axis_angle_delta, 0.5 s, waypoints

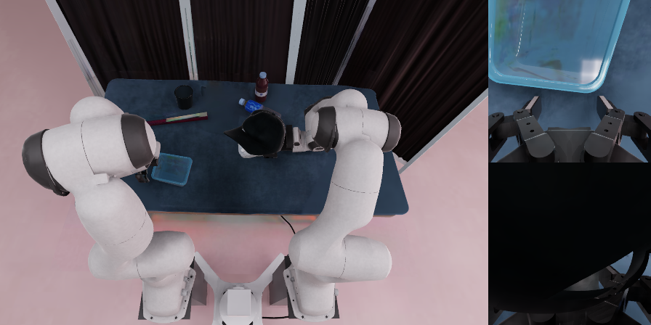R 524 -64 50, 1 99 -12, 98 1 21, 64. L 390 382 36, 0 0 -100, -100 -2 0, 69. Camera -149 14 1092, 49 -2 -87, 0 -100 3

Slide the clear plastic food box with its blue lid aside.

right position: -0.2 0.0 1.6; rotation: 0.06 -1.00 0.07 0.5; gripper: 2.4
left position: 0.0 -0.2 0.1
